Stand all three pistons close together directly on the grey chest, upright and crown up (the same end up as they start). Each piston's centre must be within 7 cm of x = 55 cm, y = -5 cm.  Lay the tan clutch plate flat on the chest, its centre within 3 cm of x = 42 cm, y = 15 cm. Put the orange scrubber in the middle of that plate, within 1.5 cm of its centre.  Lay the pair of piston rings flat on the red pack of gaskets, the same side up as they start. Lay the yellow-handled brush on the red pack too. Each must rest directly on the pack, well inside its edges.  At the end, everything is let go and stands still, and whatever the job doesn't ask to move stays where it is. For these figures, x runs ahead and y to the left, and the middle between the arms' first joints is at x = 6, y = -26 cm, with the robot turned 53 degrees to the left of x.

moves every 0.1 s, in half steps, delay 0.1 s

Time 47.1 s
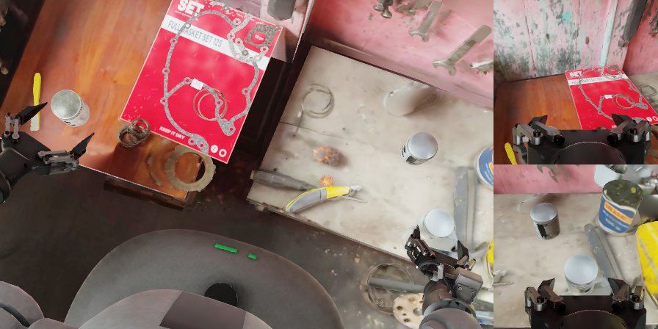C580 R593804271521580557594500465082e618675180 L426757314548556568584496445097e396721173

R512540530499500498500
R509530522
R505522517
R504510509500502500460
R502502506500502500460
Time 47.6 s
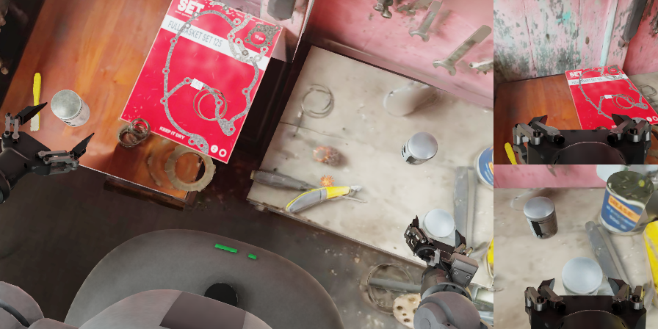C580 R595812276522580556594499465077e619680188 L426757314548556568584496445097e396721173

R503500501500500500460
R501500502500500500460
R501500502500500500460
R501500502500500500460
R501464502
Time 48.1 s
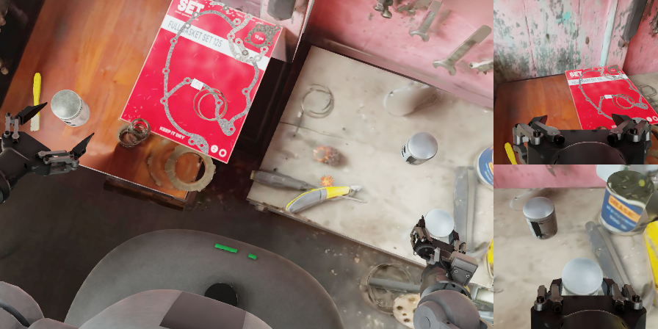C580 R595812277522580556594499465056e619680188 L426757314548556568584496445097e396721173

R503430501
R502442506
R502476504
Re498504490
Re498504490
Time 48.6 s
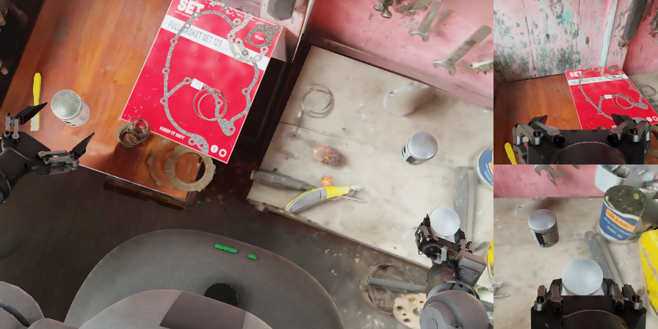C580 R594804277522580556594499465056e619676183 L426757314548556568584496445097e396721173

R503494503
R502494506
R501498502
hold
R493500526
R488502550
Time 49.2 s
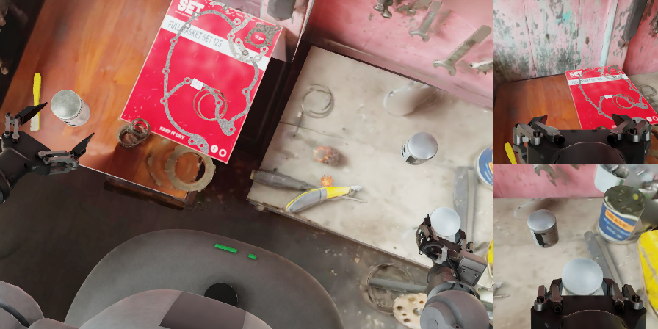C580 R595804277522580556594499465056e618677183 L426757314548556568584496445097e396721173

R482500568
R482500568
R489498543
R492504538
R495512535
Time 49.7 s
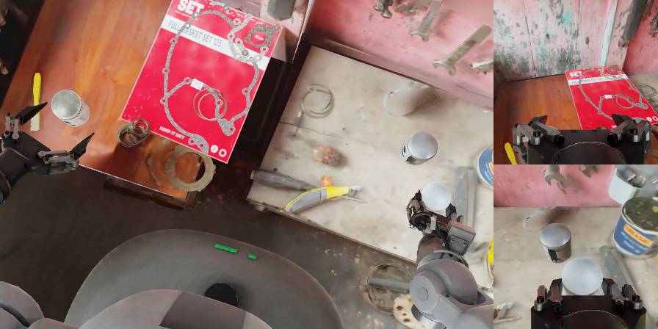C580 R591805289522580556594499465056e619682191 L426757314548556568584496445097e396721173

R491510541e495526526
R495504526e496518510
R499508513
R503514507
R500518506
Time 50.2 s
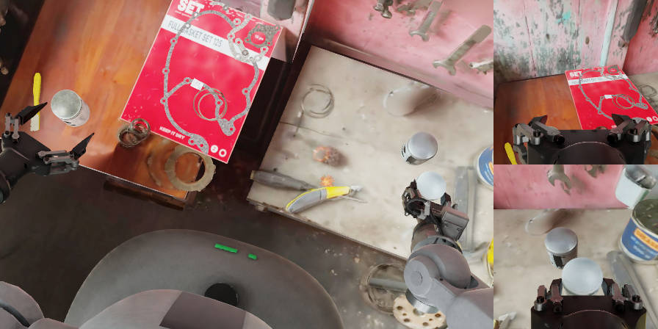C580 R590807295522580556594499465056e618686196 L426757314548556568584496445097e396721173

R500516506
R500514504
R502512504
R500512504
R500512504
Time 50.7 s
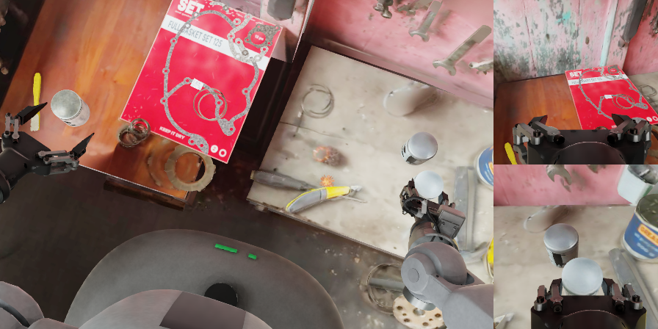C580 R590811296522580556594499465056e617688198 L426757314548556568584496445097e396721173

R499508503
R501504502502500499517
R501500502502500499517
R502500499500500500515
R502502499500500500505
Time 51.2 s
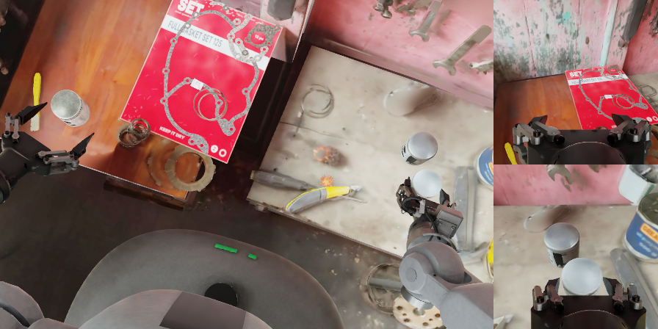C580 R590812296522579557594499465069e617689199 L426757314548556568584496445097e396721173

hold
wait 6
R497472493
R495444487
R491428482 Le466472496
R490428480502498499500 Le453462495
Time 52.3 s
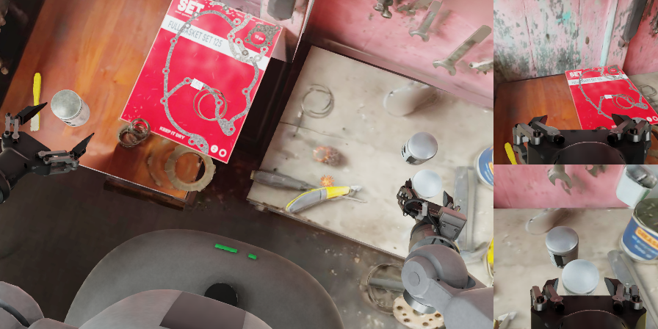C580 R589806294522580556594499465071e618685195 L426757314547555568584495446097e394720174

R489432472502494499500 L488518503491514506500
R486436467504490498500 L475530512487526510500
R485442457504488500500 L457536522484528515500
R482448449504486500500 L456536520484528515500e387450589
R483448448506484498500 L459534521486530514493e393438593
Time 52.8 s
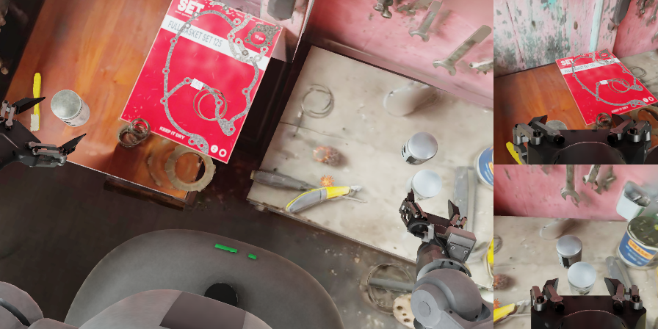C580 R585791287518578561596499473071e618675181 L422762316554564554573496432097e374713186

R483448448506486498500 L457540517487530516493
R486454450504488500500 L459536517487526516492
R486462456503490501500 L467532514490522513500
R492468464502492499500 L474524511494518511500
R494480481 L483516507494510507500e474464537
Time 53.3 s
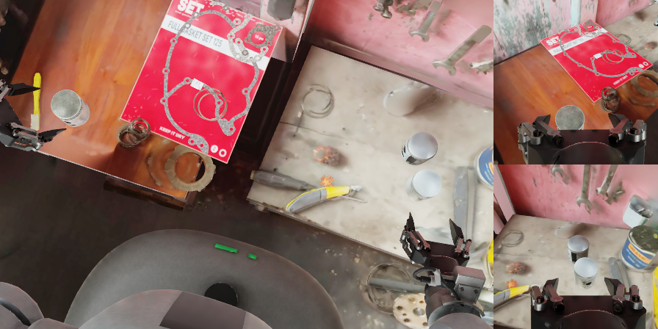C580 R581779276511574566599499485071e614665165 L413769320556575534555497417088e356701206

R498486484500496500500 L487512505496508506500e475464534
R493484483502494499500 L486516503496508506500
R495484483 L486514503498508505500
R494486485500498500500 L490510502498508505500
R494488490501496502500 L491510504497506503500e488478524
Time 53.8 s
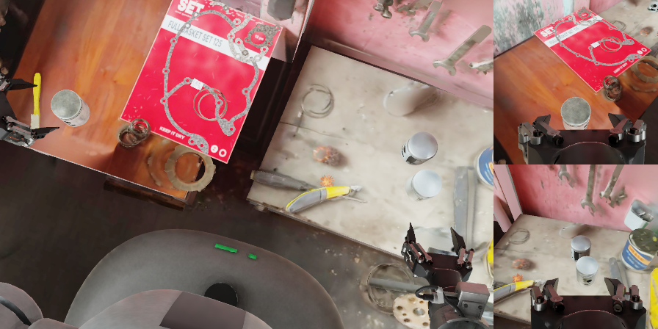C580 R580776272509574567599499489071e612660159 L410772322555579528549497413088e351695214

R496488491e495480493 L493508503497506503500e487476522
R499490492502498499500e497480497 L490510502497506503500
R497484499 L492508501497506503500
R497488497502498499500 L494508500
R497492497 L496506500
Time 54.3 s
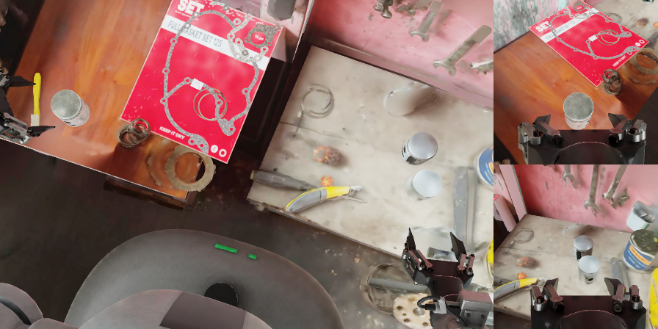C580 R579773270507573568600499491071e610657157 L408774323554581524545496411088e349691219

R499496498 L497504499
hold
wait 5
L510520503501502502500
L517542506
L523552508500500500495
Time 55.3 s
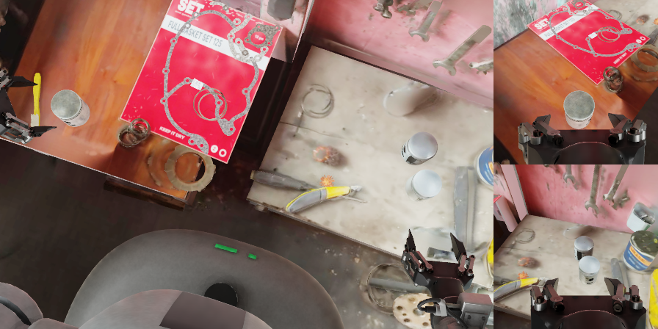C580 R579773269507573568600499492071e610656156 L409777323553581523544497410088e349691221

L524550512500500500495
L524544512500500500495
L523540510
L516530508
L511520506e498494522
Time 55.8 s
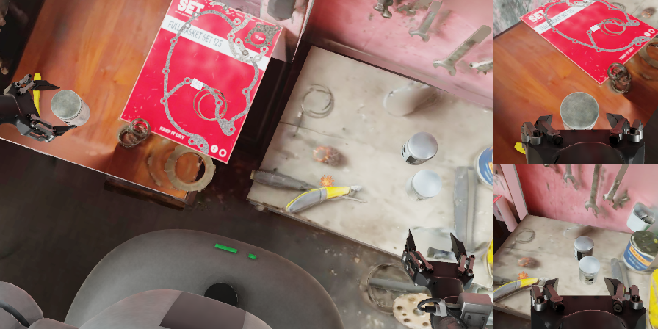C580 R579773269507573568600499492071e610656156 L415788326553581523543497410082e349693227

L504508505500500500460e497492514
L500504500498500501460
L500502500500500500460
L500500500500500500460
L500500500500500500460
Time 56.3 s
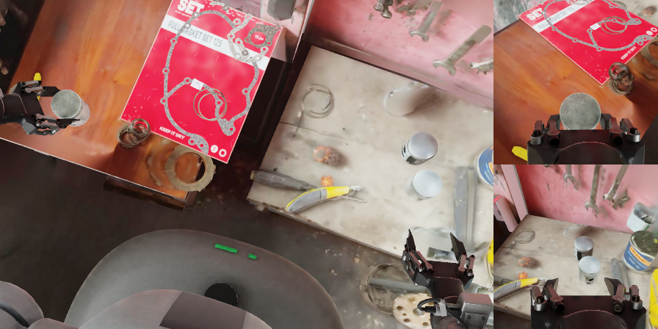C580 R579773269507573568600499492071e610656156 L416790326553581523543497410055e348692230

L500500500500498500460
L500454500
L500410500
L507424508
L506470504
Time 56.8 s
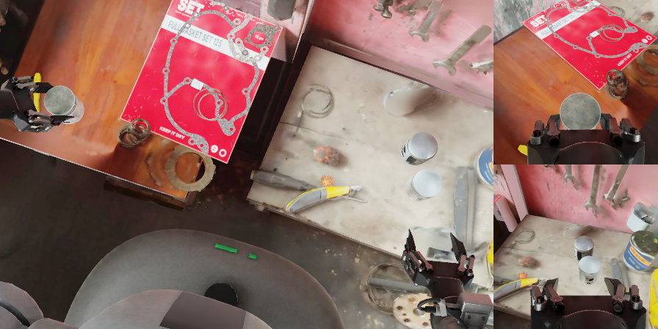C580 R579773269507573568600499492071e610656156 L415780326553582523544497410055e348691228

L502500495
hold
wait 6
L529500497
L555500493500502500490
L576500484499506498490
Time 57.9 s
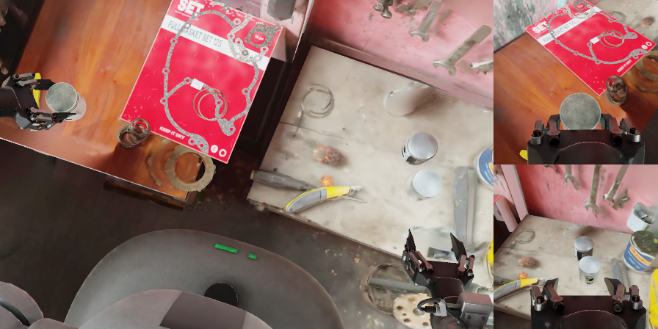C580 R579773269507573568600499492071e610656156 L419779326553582524545497411055e348690228

L575500487
L574500485500506500490e495482541
L576500484500506500490e494474550
L573502483
L572504481500504500490
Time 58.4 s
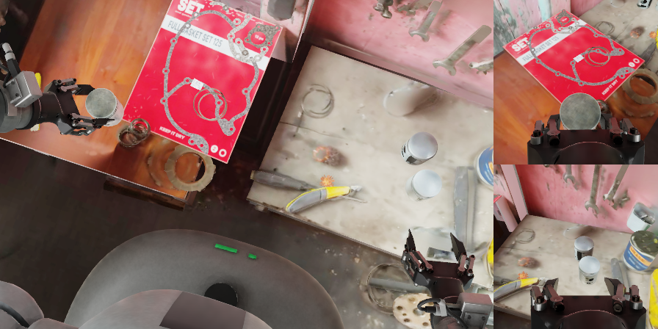C580 R579773269507573568600499492071e610656156 L436779324554581522542497409055e348688237

L574500485500506500490e502476564
L573500483e502466575
L569502485
L570504480498506501490
L573500483e522546532
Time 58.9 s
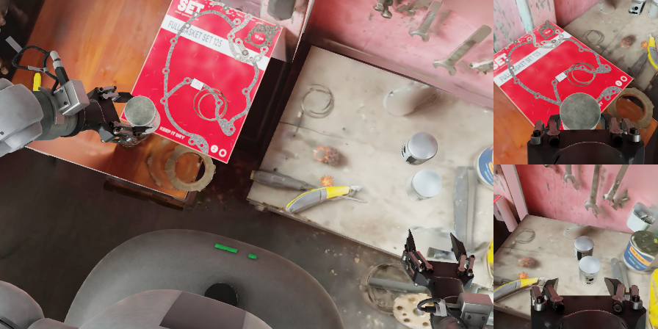C580 R579773269507573568600499492071e610656156 L454780320554582521540497408055e349687251

L575500487e520520550
L574502485502504499490
L569504485500506500490
L569502483
L568502486501504502490
